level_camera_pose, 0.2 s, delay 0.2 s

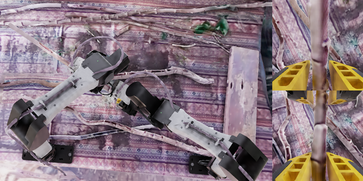R -52 915 179, -60 72 34, 48 -1 88, 21. L -158 910 241, -30 94 17, 51 1 86, 33. Camera 1045, 0 98 22, 100 0 0
R487729295440572534548499588021 L460728310470594517551501586033

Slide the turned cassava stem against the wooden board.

R490724303434567533543499590000 L460717311471594518555501584047
